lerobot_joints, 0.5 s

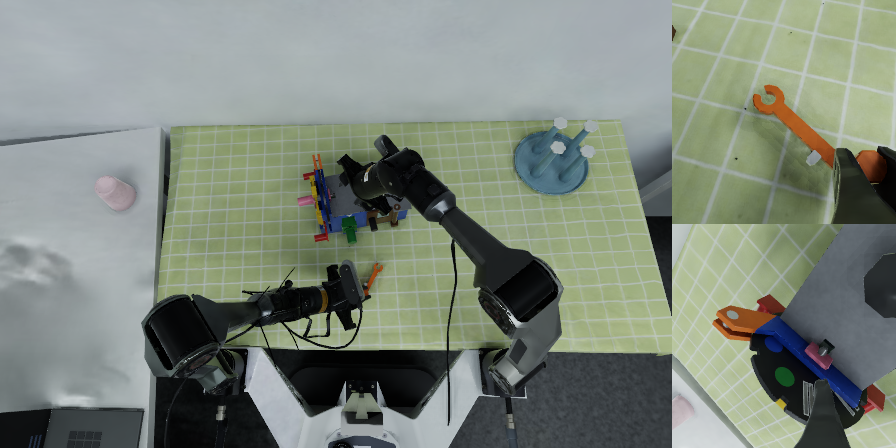R joints 38 107 -95 12 56 76, 355 11 188, 23 39 -89, -64 -62 -44, 41. L joints -54 93 -25 36 -23 -21, 159 -9 48, 19 -69 -70, -96 -28 1, 15. Camera -4 -1 999, 33 5 -94, 0 -100 -6
{"right_j1.pos": 37.6, "right_j2.pos": 107.3, "right_j3.pos": -94.7, "right_j4.pos": 11.7, "right_j5.pos": 56.2, "right_j6.pos": 76.0, "right_grip.pos": 41, "left_j1.pos": -53.7, "left_j2.pos": 93.4, "left_j3.pos": -25.3, "left_j4.pos": 35.8, "left_j5.pos": -23.4, "left_j6.pos": -20.8, "left_grip.pos": 15}

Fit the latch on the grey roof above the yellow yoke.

{"right_j1.pos": 37.6, "right_j2.pos": 107.3, "right_j3.pos": -95.5, "right_j4.pos": 12.1, "right_j5.pos": 56.6, "right_j6.pos": 75.9, "right_grip.pos": 41, "left_j1.pos": -46.3, "left_j2.pos": 82.3, "left_j3.pos": -27.3, "left_j4.pos": 70.6, "left_j5.pos": -26.3, "left_j6.pos": -64.7, "left_grip.pos": 0}
